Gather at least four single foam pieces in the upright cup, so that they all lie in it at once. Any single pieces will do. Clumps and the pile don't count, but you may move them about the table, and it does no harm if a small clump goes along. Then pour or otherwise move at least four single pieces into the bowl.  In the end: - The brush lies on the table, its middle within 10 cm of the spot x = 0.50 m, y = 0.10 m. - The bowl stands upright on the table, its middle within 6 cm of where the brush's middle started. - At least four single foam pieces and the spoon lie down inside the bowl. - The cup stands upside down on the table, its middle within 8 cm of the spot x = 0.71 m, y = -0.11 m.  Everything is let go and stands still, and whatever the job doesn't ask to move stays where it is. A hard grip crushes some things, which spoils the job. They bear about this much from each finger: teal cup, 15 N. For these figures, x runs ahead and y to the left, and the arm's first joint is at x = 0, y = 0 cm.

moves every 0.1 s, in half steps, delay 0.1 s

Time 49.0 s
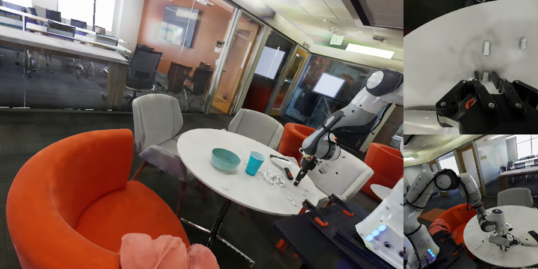C522 R692644509500600500436500423034e691484448

R499496497
R499496497
R499496497
R499496497
R499496497
R499496497
R499496497
R499496497
R499496497
R499496497
R499496497
R499496497
R499496497
R497498495
R499498496
R499498496
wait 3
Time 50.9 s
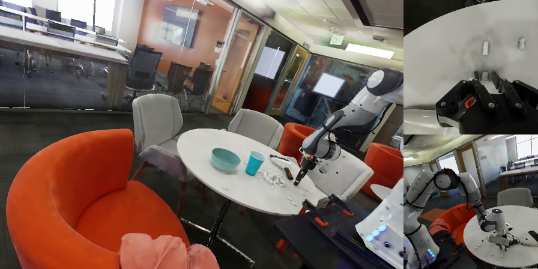C522 R692644509500600500436500423034e691483448

R500502500500500500466
R500502500500500500466
R500502500500500500470
R500502500500500500479
R499502502500500500489
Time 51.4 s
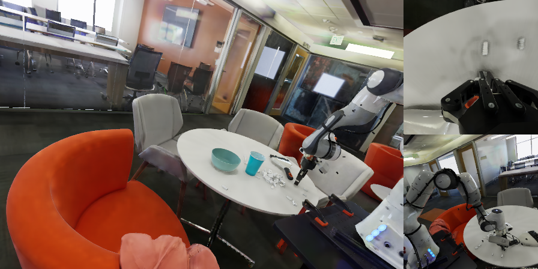C522 R692643509500600500436500423011e691483448

R499502502500500500492
R499502502500500500492
R499502502500500500491
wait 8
R500484500
R500466500
R500420500
R501376498
R494336492
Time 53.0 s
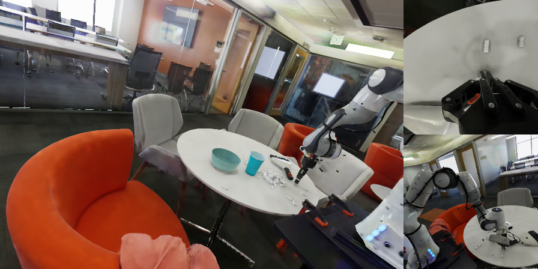C522 R692640510500600501436501423009e691480446

R487314483
R449324475
R416344468
R373392464498496499492
R345434466498494499492
